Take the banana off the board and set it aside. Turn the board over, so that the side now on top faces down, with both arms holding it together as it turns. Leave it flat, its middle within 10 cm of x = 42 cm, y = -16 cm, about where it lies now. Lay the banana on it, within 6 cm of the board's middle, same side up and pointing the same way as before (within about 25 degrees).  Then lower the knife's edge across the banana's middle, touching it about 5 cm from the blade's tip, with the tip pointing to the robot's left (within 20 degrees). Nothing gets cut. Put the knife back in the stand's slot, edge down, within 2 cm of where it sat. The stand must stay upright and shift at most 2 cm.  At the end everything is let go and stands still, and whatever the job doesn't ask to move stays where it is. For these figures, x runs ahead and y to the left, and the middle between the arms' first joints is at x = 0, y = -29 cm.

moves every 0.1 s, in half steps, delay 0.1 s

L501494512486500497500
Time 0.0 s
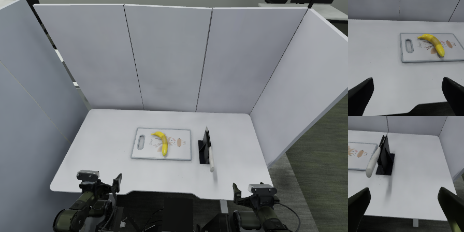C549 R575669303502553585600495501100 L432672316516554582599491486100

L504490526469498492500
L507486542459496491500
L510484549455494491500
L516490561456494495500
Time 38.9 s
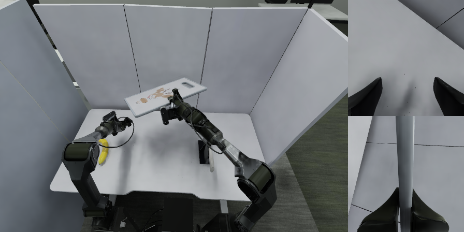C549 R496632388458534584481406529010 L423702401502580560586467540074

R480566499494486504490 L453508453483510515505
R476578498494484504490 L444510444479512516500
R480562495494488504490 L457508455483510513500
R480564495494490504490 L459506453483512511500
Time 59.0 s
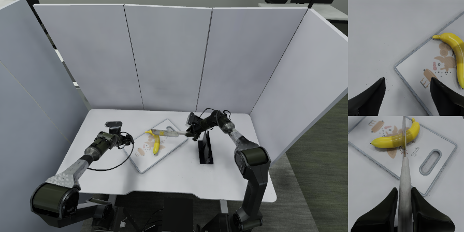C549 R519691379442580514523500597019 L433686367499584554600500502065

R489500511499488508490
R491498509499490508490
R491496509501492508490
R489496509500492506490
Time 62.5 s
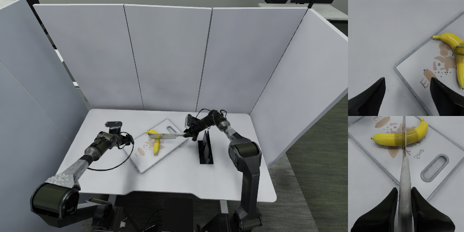C549 R516699383437578506510501599019 L433686367499584554600500502065

R500514500
R500510498
R500510498
R500510498
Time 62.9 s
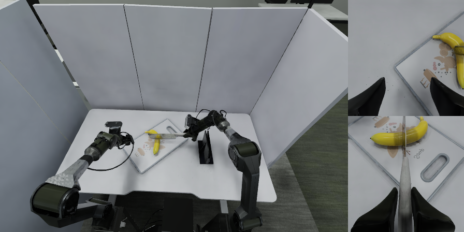C549 R516700383437577506511501599019 L433686367499584554600500502065

R500508498
R502508498
R502506500
R502506500
R502504500
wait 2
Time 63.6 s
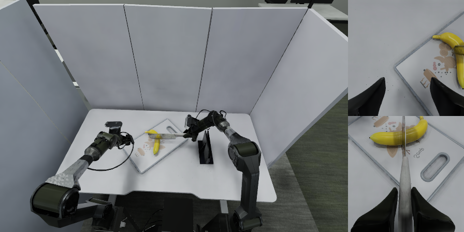C549 R516700383437578506511501599019 L433686367499584554600500502065

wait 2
R503466492500506500490
R507430485500514500490
R512412473500528500490
R514402465502538504490
R515402461504546506490
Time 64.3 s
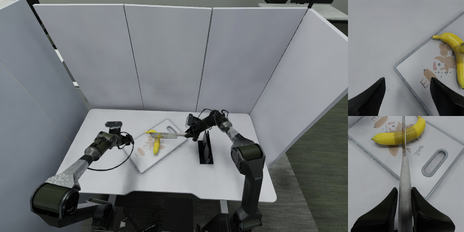C549 R519694379440580510520503598019 L433686367499584554600500502065

R515406461506548506490
R517412461506550506490
R519414463506550506490
R525424464506550506490
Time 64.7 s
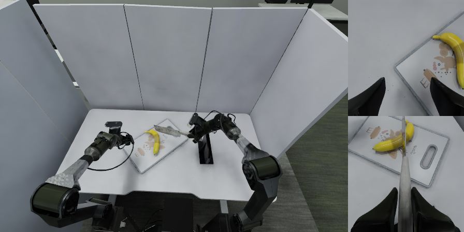C549 R522683372446580525544502590019 L433686367499584554600500502065

R530432466506550506490
R534440465506550506490
R536444467506550506490
R538444467506550506490
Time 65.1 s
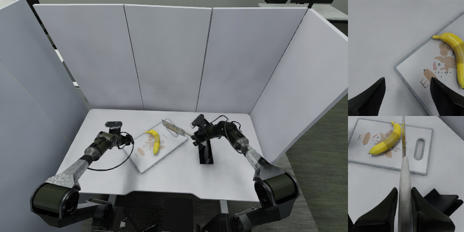C549 R527675364455581538566500575019 L433686367499584554600500502065

R538444469508550505490
R540446469508550505490
R540448469508550505490
R542458471508550505490
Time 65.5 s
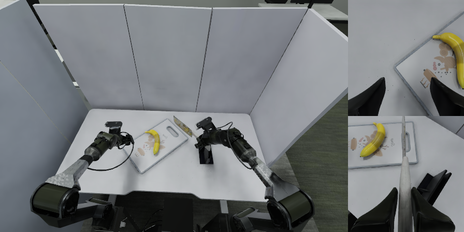C549 R533670358469581549584499555019 L433686367499584554600500502065

R544466469508550505490
R546476467506550506490
R548478466506550504490
R548478466506548504490
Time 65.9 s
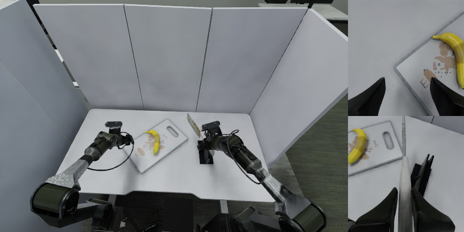C549 R540668352484580557595497530019 L433686367499584554600500502065

R548478466508548503490
R542486471508544505490
R538496473506538506490
R527512484506526504490
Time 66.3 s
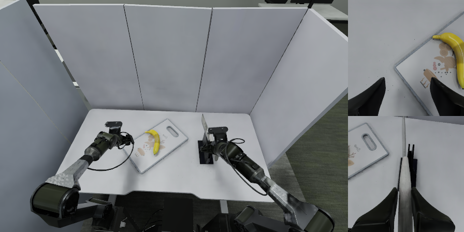C549 R547667346500579561600496505019 L433686367499584554600500502065

R515520491504514504490
R508514497506506504490
R500508502506502506490
R496504504508500505490
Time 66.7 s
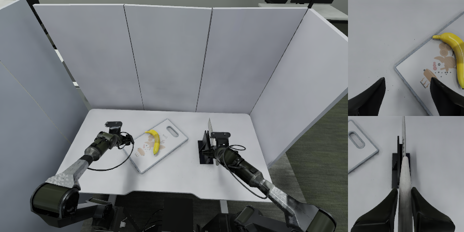C549 R551673344506580560600495496019 L433686367499584554600500502065

R496504506508500505490
R496504506506500506490
R496500506506500506490
R496500506506500506490
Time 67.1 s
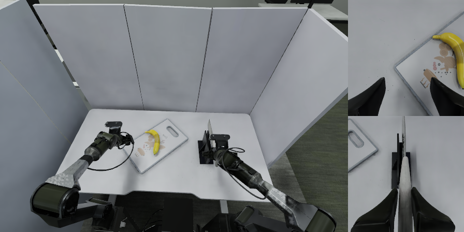C549 R551676344506579561600495496019 L433686367499584554600500502065

R498502506506500504490
R498502506506500504490
R496496506504500504490
R496492506
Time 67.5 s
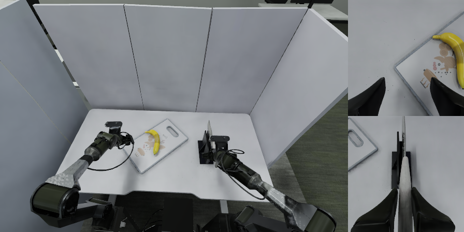C549 R551678344506579561600496496019 L433686367499584554600500502065

R496488506
R496488506
R496488506
R496488506504500504490
R496490504
R498490504
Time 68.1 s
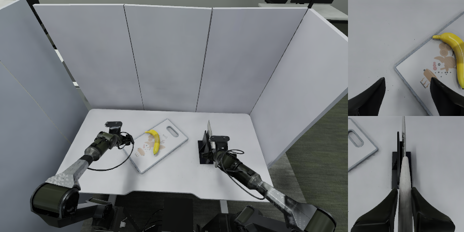C549 R551678344505579561600496496019 L433686367499584554600500502065

R498492504
R500492502
R500496500
hold
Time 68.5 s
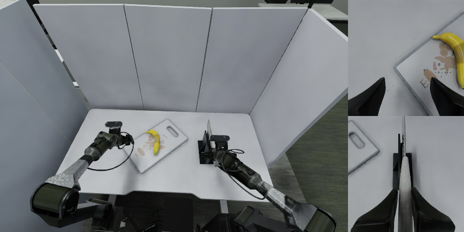C549 R550677345505578562600497496019 L433686367499584554600500502065

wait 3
R498504500
R494508500
R494512500
R496518498
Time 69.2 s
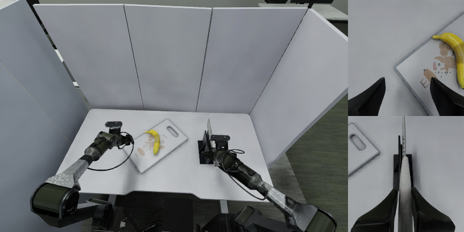C549 R550677345504577563600498496019 L433686367499584554600500502065

R498524496
R498528496
R498528498
R498528498
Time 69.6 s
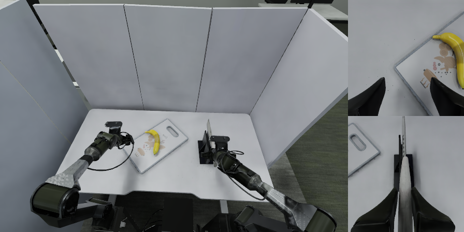C549 R550678345504577564600498496019 L433686367499584554600500502065

R500528498
R500528496
R500522496
R500518498
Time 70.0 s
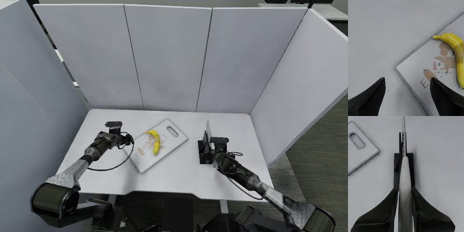C549 R550681345504577564600499496019 L433686367499584554600500502065

R500514498
R500514496
R502514496
R502514496
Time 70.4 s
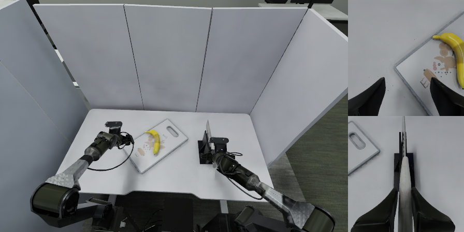C549 R550681345504577564600499496019 L433686367499584554600500502065

R500510498
R500506498
hold
hold
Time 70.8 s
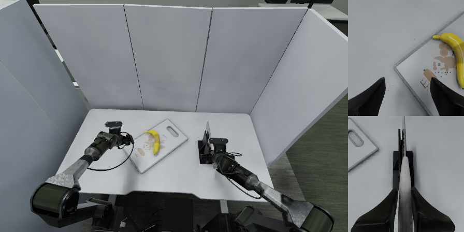C549 R550682345505578563600497496019 L433686367499584554600500502065

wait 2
R498516500
R498528500
R496524500
R496522500
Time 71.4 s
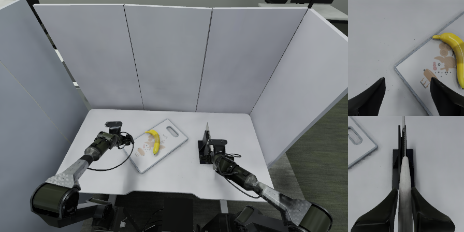C549 R550685344505578562600497496019 L433686367499584554600500502065

R496520502
R496522502
R498518502
R498516500
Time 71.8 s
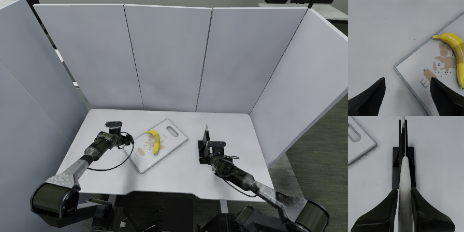C549 R549689344505578562600497496019 L433686367499584554600500502065

R498514500
R498516500
R498514502
R498508502
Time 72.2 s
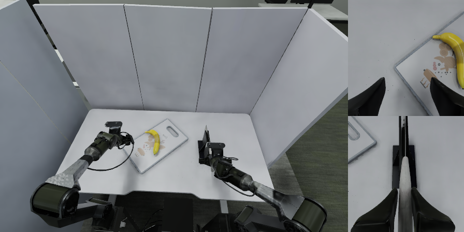C549 R549692344505578563600497496019 L433686367499584554600500502065

R498504500
R500502500500500500537
R500502500500500500537
R500502500500500500528
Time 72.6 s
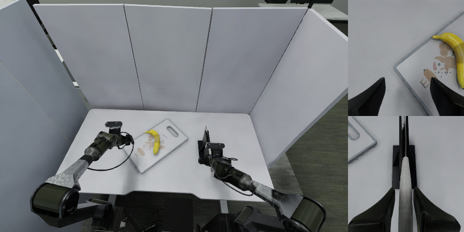C549 R549692345504577563600497497036 L433686367499584554600500502065

R502502498500502500509
R504502498
R504502498
R504504498
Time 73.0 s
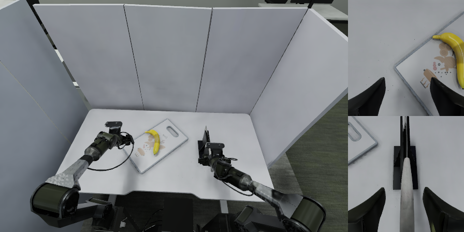C549 R548692345504577563600498497054 L433686367499584554600500502065

R504502498
hold
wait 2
R499470492
R499440484
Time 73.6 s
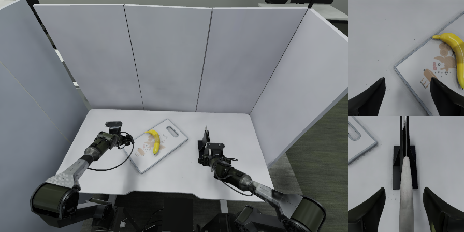C549 R549692345504577563600497496054 L433686367499584554600500502065

R498416478
R498406476
R500422478
R501436482
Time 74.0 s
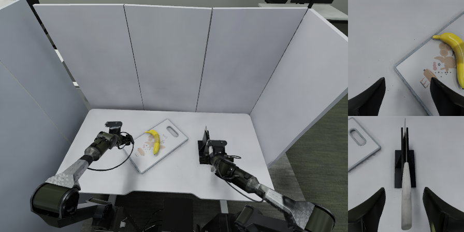C549 R548680342505577564600497496054 L433686367499584554600500502065

R501462488
R500478494
R498488496
R498490498
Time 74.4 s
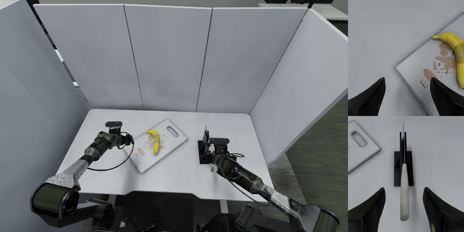C549 R549675340506578563600496496054 L433686367499584554600500502065

R496490498
R496490500
R498492500
R500496500
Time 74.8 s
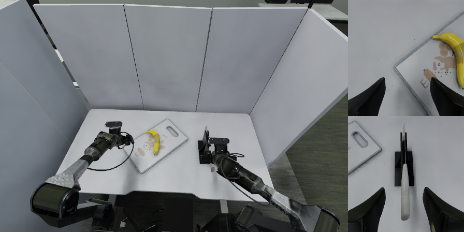C549 R548674340505577563600497496054 L433686367499584554600500502065

hold
hold
hold
hold
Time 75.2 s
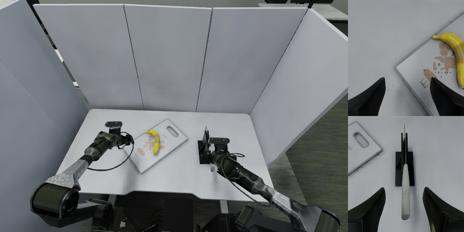C549 R548674340505577563600497496054 L433686367499584554600500502065

hold
hold
hold
hold
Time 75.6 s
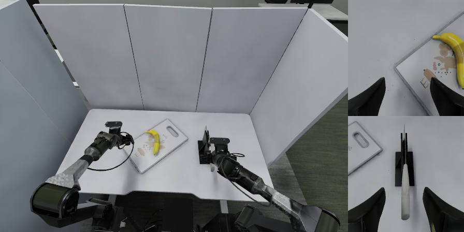C549 R548674340505577563600497496054 L433686367499584554600500502065

hold
hold
hold
hold
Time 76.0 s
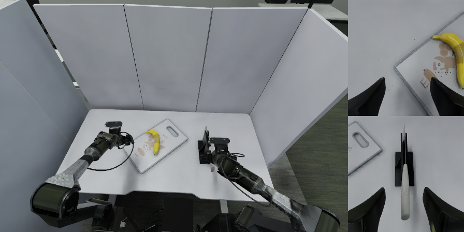C549 R548674340505577563600497496054 L433686367499584554600500502065

hold
hold
hold
hold
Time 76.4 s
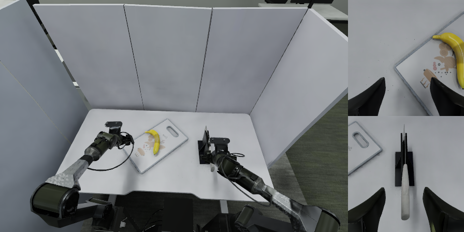C549 R548674340505577563600497496054 L433686367499584554600500502065

done
